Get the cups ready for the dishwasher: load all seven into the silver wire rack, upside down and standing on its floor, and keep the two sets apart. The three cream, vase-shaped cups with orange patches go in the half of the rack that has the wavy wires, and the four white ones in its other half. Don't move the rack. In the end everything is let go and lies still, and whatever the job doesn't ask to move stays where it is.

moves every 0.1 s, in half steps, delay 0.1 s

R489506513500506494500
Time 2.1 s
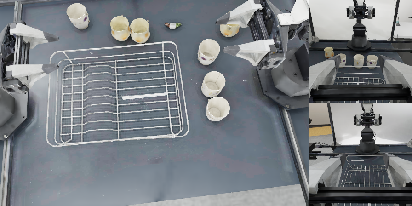C571 R532614326401492487487502599063 L449620319599497511511498401062

R478514528501510488500
R464518541502516480500
R458514549502518478500
R451514552502520474464
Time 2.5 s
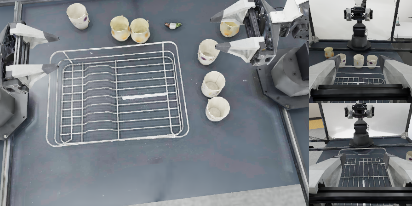C571 R528619333400503495495502600063 L449620319599497511511498401062

R447518558501520470464
R447518558499518466477
R449518558499518464495
R451518554497516464500
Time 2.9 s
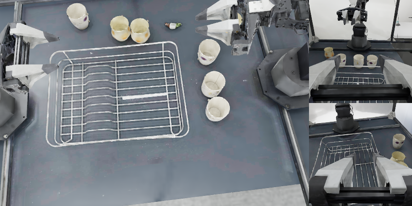C571 R520625343403525507508502600027 L449620319599497511511498401062

R451518554497514464500
R453518552495512463500
R453518552495512463500
R456516550493512463500
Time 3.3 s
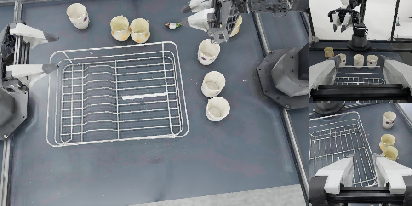C571 R512631352414549513516502599027 L449620319599497511511498401062

R456518548493512463500
R458516549493512465500
R458516549493510465500
R458518549493510465500
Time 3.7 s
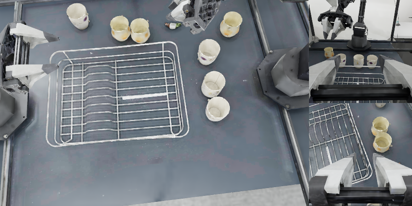C571 R505639360430570515523502597027 L449620319599497511511498401062

R458520549491510465500
R460522547491510465500
R460520547491508465500
R460526547491508465500
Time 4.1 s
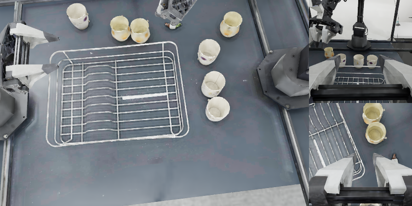C571 R499647368451586513529502596027 L449620319599497511511498401062

R460528547491508467500
R462534545491508467500
R464536543491508469500
R473518530494506479500
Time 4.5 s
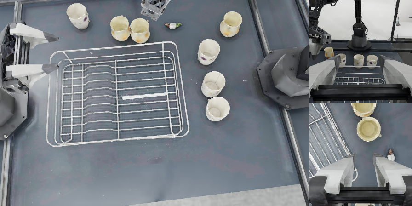C571 R493658376475596507533501594027 L449620319599497511511498401062

R478518524495504484500
R480518520495504486500
R480520518497504486500
R483508517499504492500
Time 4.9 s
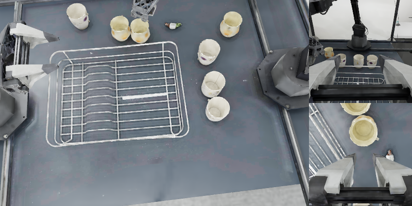C571 R490667379489599503535501594027 L449620319599497511511498401062

R487500511500502498500
R489494511502502502500
R489492509
R489488507502502504500
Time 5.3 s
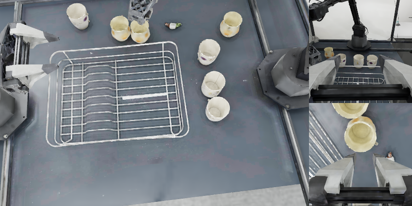C571 R490672380494600502536501593027 L449620319599497511511498401062

R489484507
R489484507502502504500
R490484505
R489484507
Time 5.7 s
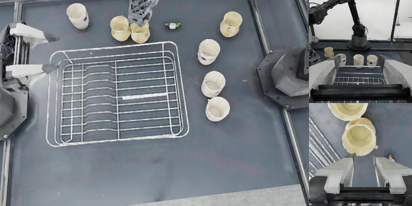C571 R489676380495600501536501593027 L449620319599497511511498401062

R490476505503500506500
R492472505503500506500
R490468503503500506500
R490468503503500506500
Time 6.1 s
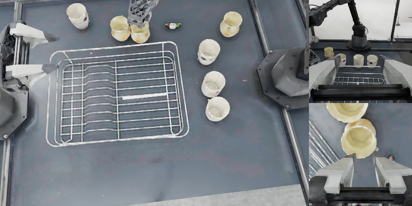C571 R489677381496600501536501593027 L449620319599497511511498401062

R490466503503500506500
R492468503503500506500
R492470501501500506500
R494474501501500506500
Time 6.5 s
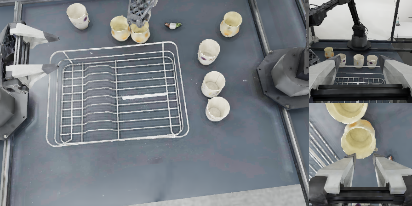C571 R489676381495600501536500593027 L449620319599497511511498401062

R496480500
R498486500
R498494500
hold
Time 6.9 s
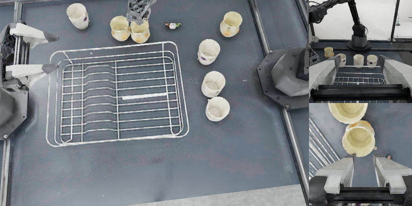C571 R488673381493600502536500593027 L449620319599497511511498401062

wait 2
R492510521501504506500
R486522543503508510500
R491538541503508506500
R500554524
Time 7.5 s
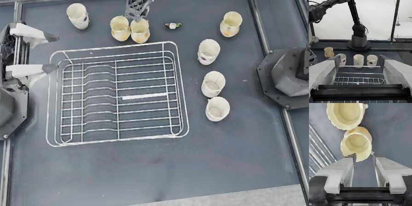C571 R486674386487599504539501592027 L449620319599497511511498401062

R501562506
R506568499
R510568495497500494500
R512562495499500494500
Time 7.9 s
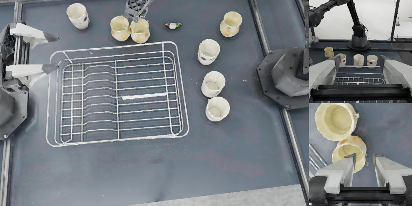C571 R485680388486599505540501592027 L449620319599497511511498401062

R512552495499500494500
R512546495497500494500
R513538493497500492500
R514534495497500492500
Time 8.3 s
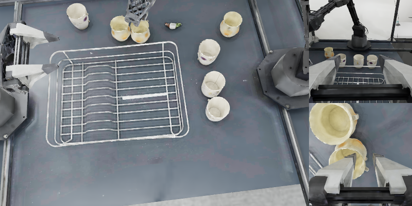C571 R485683388485599505540501592027 L449620319599497511511498401062

R512530495499500492500
R512528495499500492500
R512528495497500494500
R512528495497500494500
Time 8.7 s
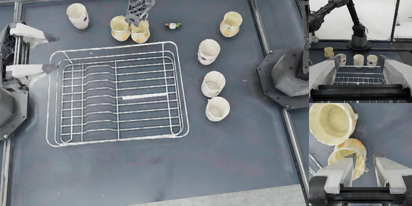C571 R485684388486599505540501592027 L449620319599497511511498401062

R510522495499500494474
R508514497498500496474
R504508498498500498488
R502506500500500498495
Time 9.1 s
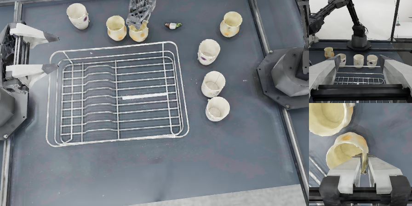C571 R486686387488599505540501592006 L449620319599497511511498401062

R502506498500500498495
R502506500500500498495
R502484498
R504464498
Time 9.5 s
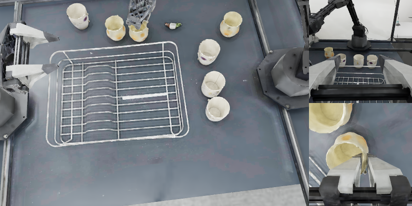C571 R486686387488599505540501592006 L449620319599497511511498401062

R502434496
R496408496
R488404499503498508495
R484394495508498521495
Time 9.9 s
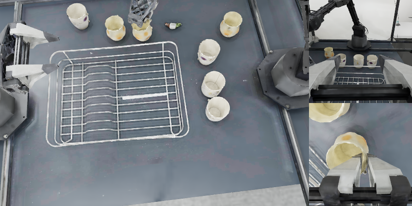C571 R489680386493600503540500592006 L449620319599497511511498401062

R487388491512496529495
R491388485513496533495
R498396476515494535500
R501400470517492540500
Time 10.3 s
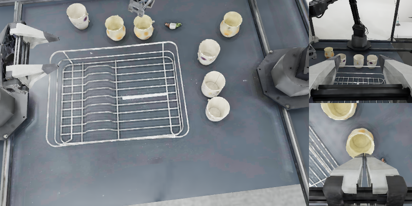C571 R489665385478597509539501592000 L449620319599497511511498401062

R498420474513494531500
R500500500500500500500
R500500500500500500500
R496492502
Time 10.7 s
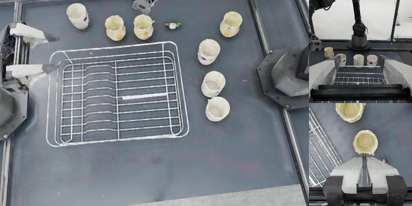C571 R490661382472595511537500593000 L449620319599497511511498401062

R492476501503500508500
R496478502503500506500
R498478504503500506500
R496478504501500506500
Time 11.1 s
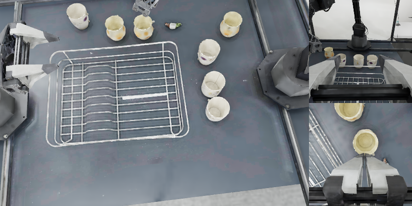C571 R489661382470595512537500593000 L449620319599497511511498401062

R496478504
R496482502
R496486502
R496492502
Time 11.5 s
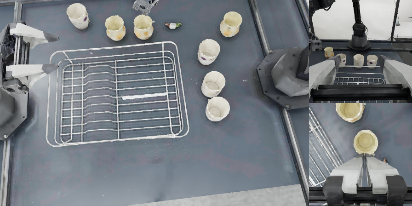C571 R489659382469594512537500593000 L449620319599497511511498401062

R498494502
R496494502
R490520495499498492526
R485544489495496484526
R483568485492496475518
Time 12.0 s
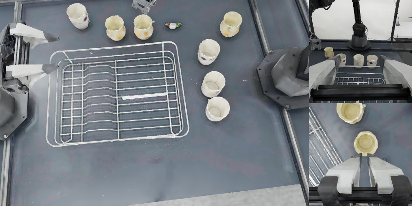C571 R488660382471595511537500593024 L449620319599497511511498401062

R482576478490494473500
R480578474490494473500
R480578476490494473500
R488570481494496481500
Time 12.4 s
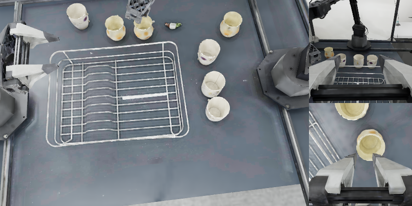C571 R485671380485599505535500594026 L449620319599497511511498401062

R495562486497496490500
R499556492
R501558492
R507558491499498494500
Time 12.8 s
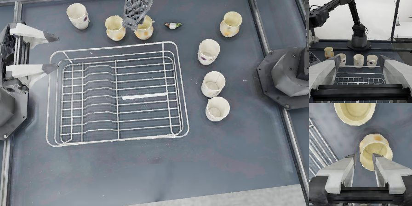C571 R483678379487599505534500594026 L449620319599497511511498401062

R509554491499498494500
R511546491499498494500
R511538489499500494500
R511530491499500494500
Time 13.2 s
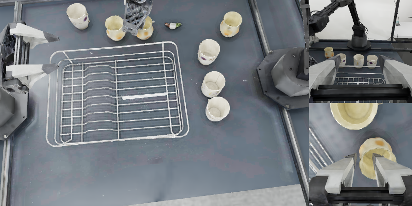C571 R483683379486599505534500594026 L449620319599497511511498401062

R511524491499498494500
R509522489497498494500
R511522491499498494500
R511522491499500494500
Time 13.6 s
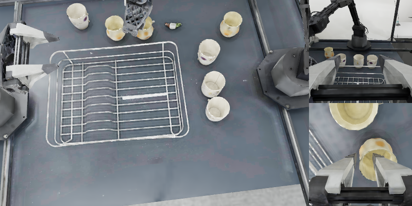C571 R483684379487599504534500594026 L449620319599497511511498401062

R507516493
R505512492498498496475
R502504496498500498475
R502502498500500498488
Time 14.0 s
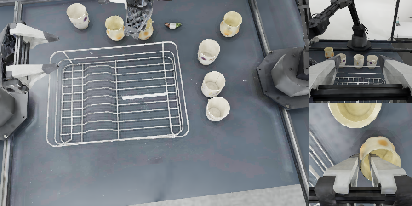C571 R484686378489599504533500594006 L449620319599497511511498401062

hold
hold
hold
R500480498
R500458498
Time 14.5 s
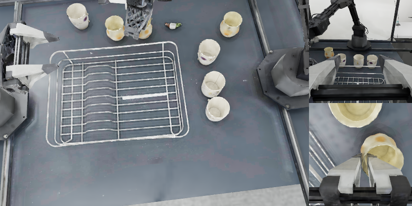C571 R484686378490599504533500594006 L449620319599497511511498401062

R500432498
R492404499501500506496
R488404501503500510496
R488400495504498520496
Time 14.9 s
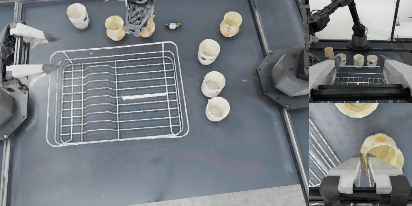C571 R486678377494600502533500594006 L449620319599497511511498401062

R493394491508498529496
R495394490507498531496
R501400482509496535496
R506404476511494539496
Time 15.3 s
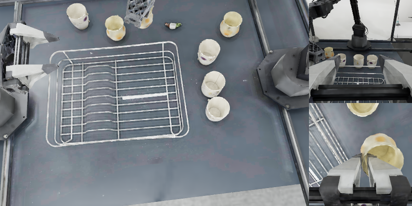C571 R486664375479598506532501595006 L449620319599497511511498401062

R505424482509496533496
R508428479509494535496
R512430471509494539496
R515424461512492545496
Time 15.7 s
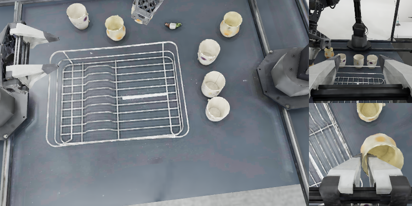C571 R488654371460591510529502596006 L449620319599497511511498401062

R516426455512490547496
R520440450510488547496
R522448448510488547496
R525460446510490547496
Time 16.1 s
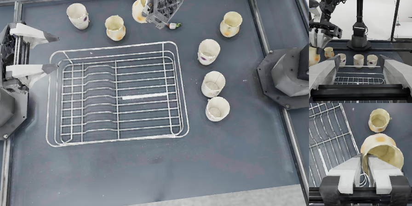C571 R492644362437577512523503597006 L449620319599497511511498401062

R525466444510488547496
R525476442508488547496
R527484442506488545496
R527490440506488545496 L514510503
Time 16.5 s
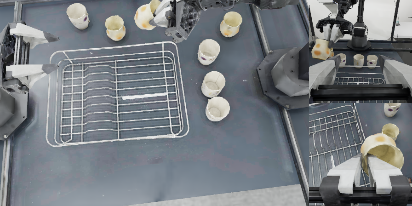C571 R497640352418557510515503599006 L449620319599497511511498401062

R527492438506486545496 L530520504
R525496438504486545496 L549534510502498500500
R523494436504486545496 L559540511
R519496439503486540496 L567544514502498498500
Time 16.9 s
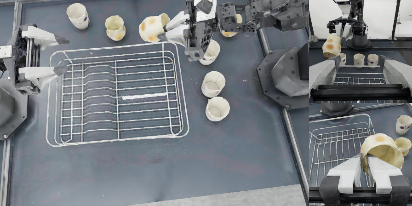C571 R501640341406533504505503600006 L456626319599499511511500401062

R515494443501486534496 L569540514
R510498451502488528496 L563528513502498494500
R500504450502488526496 L561520513501500492500
R494504453500490524496 L559518511501500492500
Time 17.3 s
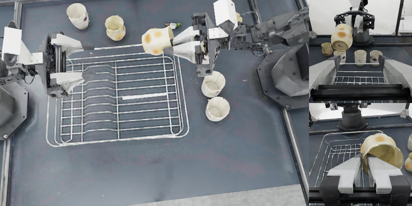C571 R503638331401514496497502600006 L467635321599500511511501401062

R491504459500490520496 L551512512501500492500
R493504467501492516496 L543506510501500492500
R486506477501496514496 L536502507501500492500
R479506482501498512496 L530496506501500492500
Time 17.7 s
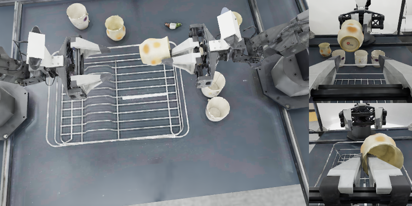C571 R502638325400503491492501600006 L474640323599499511511502401062

R477504488501498510496 L524492506501500492500
R477498492501500508496 L520490506499500494500
R476492494501500510496 L516488505499498494500
R479492492501500510496 L516488505499498494500
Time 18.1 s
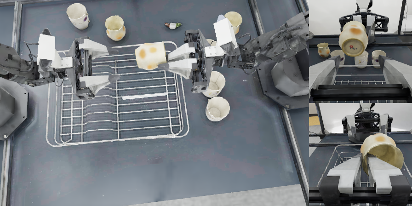C571 R499640323400500491491501600006 L478643323599499511511502401062

R479492492501500510496 L516490503501500492500
R479492490501498508496 L516488503501500492500
R482492495500498506496 L510484503500500494500
R488492497 L506480502500500494500
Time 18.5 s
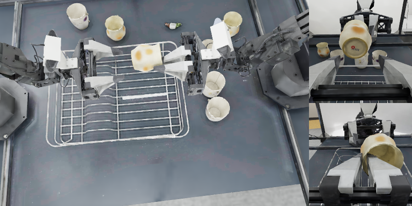C571 R497640322401497490490500600006 L480644324599498511511501401062

R492492499 L504480502500500494500
R492492501 L502480502499500494500
R492492501 L502480504499498494500
R492492501 L502480504499498494500
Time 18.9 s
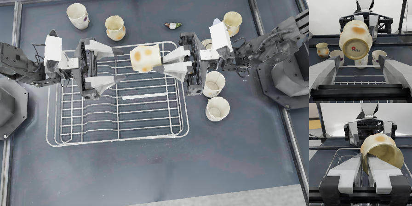C571 R497639321401496490490500599006 L480644324599498510510502401062

R496494502 L500482502
R498498504 L500486500
L500488500
L500492500
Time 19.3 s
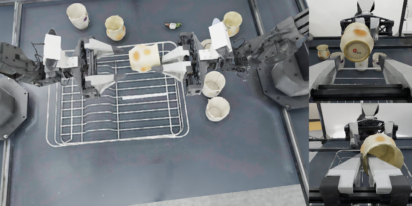C571 R496639321401495490490500599006 L480642324599496511511501401062

hold
hold
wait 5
L506502502502500498500
L513502507502498496500
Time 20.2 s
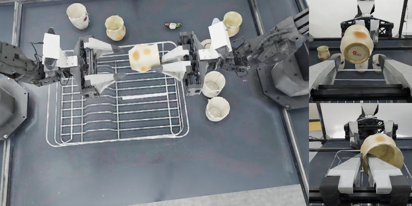C571 R496639322401495490490500599006 L480641324599495511511501401062

L517502507500498494500
L519502508
L517504507502498496500
L517504507
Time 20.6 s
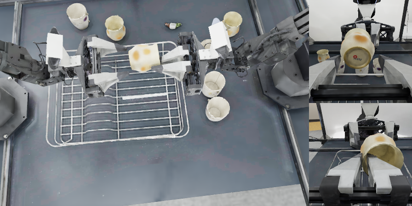C571 R496639322401495490490500599006 L483641325599492511511501401062

L518504505
L516504505
L510506505
L506506502
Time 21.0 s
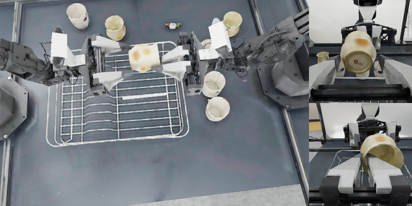C571 R496639322401495490490500599006 L485640325599491512512501401062

L504508502
L502508502
L502508502
L502506502
L502504502
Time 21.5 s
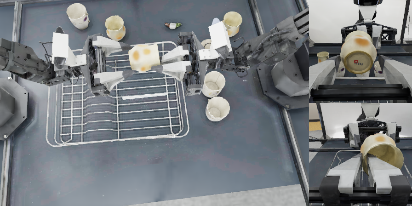C571 R496639322401495490490500599006 L486641325599491512512501401062

L500504502
hold
L500502500500500498460
L500502500498500498460
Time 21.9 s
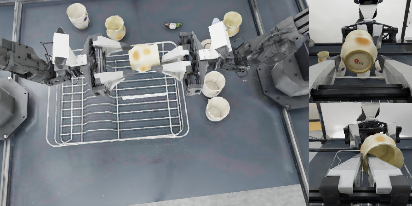C571 R496639321401495490490500599006 L486641326599491512512501401052

L500500500500500498460
L500500500500500500460
L500500500500500500460
hold
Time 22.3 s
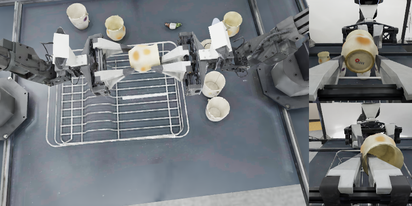C571 R496639321401495490490500599006 L486641326599491512512501401052

R500500500500502502514
R500502500500502500513
R500500500500500500510
R500502496
hold
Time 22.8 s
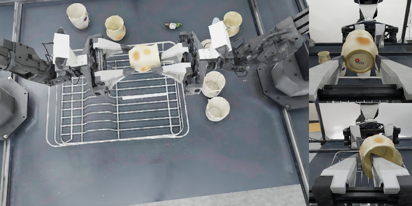C571 R496638322401495490490501600018 L486641326599491512512501401052

hold
hold
R520502502500500500509 L482500499500500502490
R538500503502500500509 L464500497500500506490
R559502509501498490505 L444498499499498516490
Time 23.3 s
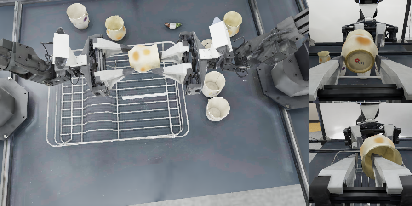C571 R498638322401494491490500600026 L484641326599492512512501401052

R572508508502498480500 L435500505498496526490
R575510514503498468500 L431502512499494536490
R575514516502498458500 L427506514498492542490
R571518520504500454500 L428510516498492544490
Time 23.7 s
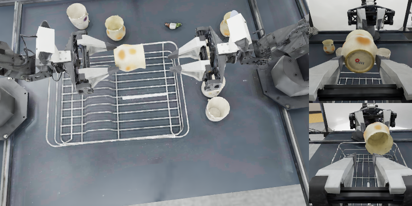C571 R510637323401509488488501599026 L473640327598511515515504401052

R566520524504502452500 L430512516496492546490
R562522525504502450500 L436512517496492546490
R556516527504504452500 L440508517496492546490
R548508528504506454500 L446500520496492544490
